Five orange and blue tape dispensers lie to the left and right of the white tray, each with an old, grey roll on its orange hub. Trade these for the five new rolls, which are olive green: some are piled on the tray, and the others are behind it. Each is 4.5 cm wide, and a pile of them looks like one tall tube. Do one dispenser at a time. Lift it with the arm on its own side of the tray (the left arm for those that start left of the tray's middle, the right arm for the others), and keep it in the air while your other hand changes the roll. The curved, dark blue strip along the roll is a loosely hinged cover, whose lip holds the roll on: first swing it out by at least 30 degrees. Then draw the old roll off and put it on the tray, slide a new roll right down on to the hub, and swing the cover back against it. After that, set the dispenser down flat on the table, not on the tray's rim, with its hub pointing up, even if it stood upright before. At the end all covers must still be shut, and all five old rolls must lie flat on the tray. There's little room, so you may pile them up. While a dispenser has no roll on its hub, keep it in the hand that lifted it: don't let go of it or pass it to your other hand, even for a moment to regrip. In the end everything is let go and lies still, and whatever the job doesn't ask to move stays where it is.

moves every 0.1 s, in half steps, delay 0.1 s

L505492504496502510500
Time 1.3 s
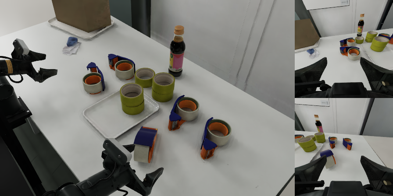C544 R501651348568530567571497429100 L408650456573533560560512421100

L508484507494502519500
L524466521487506539485
L539450532481512555485
L563456553476520570479
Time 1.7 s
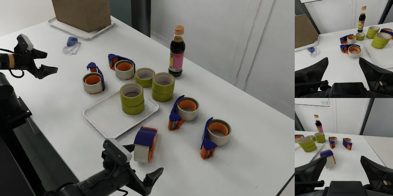C544 R501651348568530567571497429100 L408649457569543558558515420093

L578468566471526576486
L587500577465528573483
L590524582462528570489
L583554584463530563491
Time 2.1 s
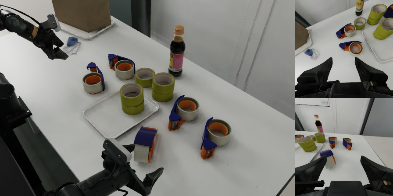C544 R501651348568530567571497429100 L422643469547580538537521410065

L577570582463530558500
L561582573466528547500
L554586563467524540500
L535572545474518530500
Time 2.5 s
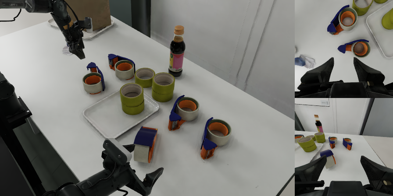C544 R501651348568530567571497429100 L435656483521597513517509402059

L523554531481514521500
L511528515489508512500
L505510507495504506500
hold
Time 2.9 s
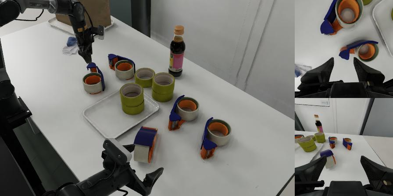C544 R501651348568530567571497429100 L439665487511599502510501401059

hold
hold
hold
hold
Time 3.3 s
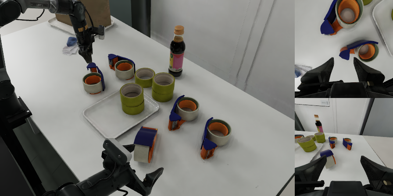C544 R501651348568530567571497429100 L439665487510599501510500400059

hold
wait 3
L500508500499500502500
L500518500496500505500
L498536499493502508500
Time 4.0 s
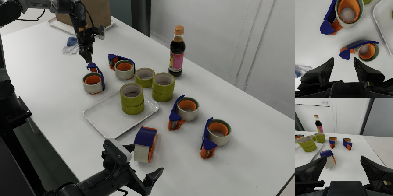C544 R501651348568530567571497429100 L439665488509600501509500400059

L500550497491502511500
L501556496491502508500
L503556497492502506500
L505542497
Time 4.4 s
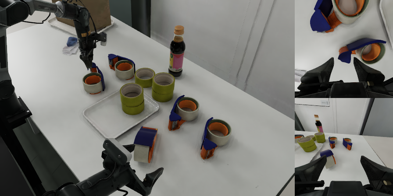C544 R501651348568530567571497429100 L438674487503600495509495401059

L505530497
L507518495
L505510494
L502508491
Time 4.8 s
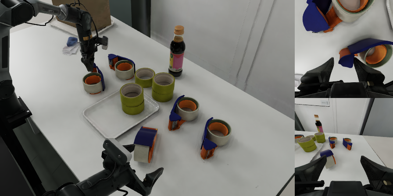C544 R501651348568530567571497429100 L438677488502600494508494401059

L502508491
L502508491500500500460
L502508491500500500460
L502506491500498500460
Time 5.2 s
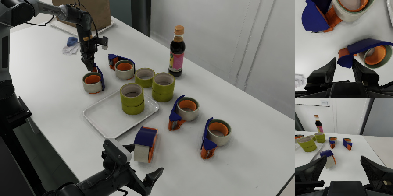C544 R501651348568530567571497429100 L438678488502600494508494400042

L501504496500498500461
L501504496500500500461
L501504496500500500461
L501494496
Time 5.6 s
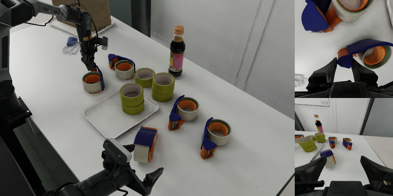C544 R501651348568530567571497429100 L438678488502600495508494400040

L501484496
L501464496
L500444497
L500438500
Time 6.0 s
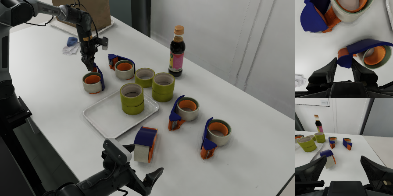C544 R501651348568530567571497429100 L438677487502600494508494401040

L502434507
L503446508
L502460510
L501468508
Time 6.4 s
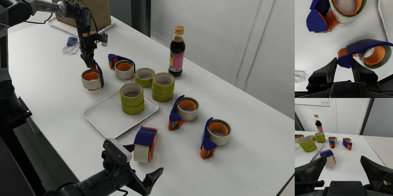C544 R501651348568530567571497429100 L439673486502600493508493401040

L502470510
L502470510
L502470510
L501474508
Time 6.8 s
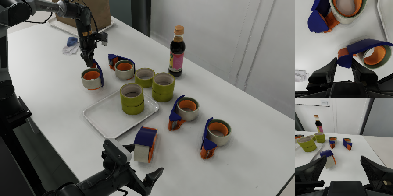C544 R501651348568530567571497429100 L439671487502600493508493401040

L500484506
L499494502
hold
hold
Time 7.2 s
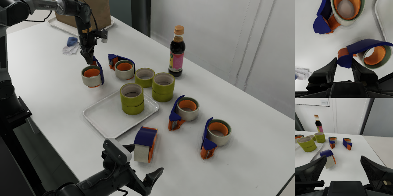C544 R501651348568530567571497429100 L439669487502600495508494400040

hold
L502498483491486495490
L506496463484474491490
R496484510494494500500 L512492420464446484490
R493468517490488502500 L517488381445424478490
R487432545479474503500 L522482357429406478490
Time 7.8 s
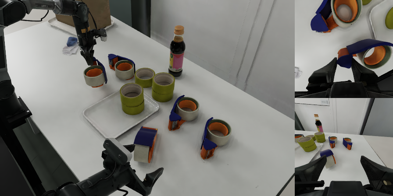C544 R501650349567532567571496430100 L440667480510599486524484404040

R480404568472462502500 L527474351421398481490
R478392595465452501500 L534468359414396488490
R479392609463448500500 L536466369412396491490
R477410623462446498500 L536466390409398497490
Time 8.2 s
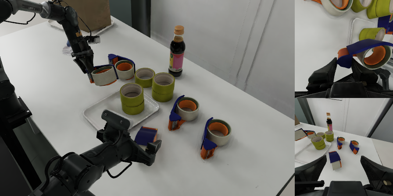C544 R498636360551544574584489448100 L444662457533585459566448445040

R473424634463444497500 L534468407408402502490
R464446644466444499500 L530474436424420502490
R461458647467444498500 L524480457441438501490
R451478649470444498500 L516490482466464499490
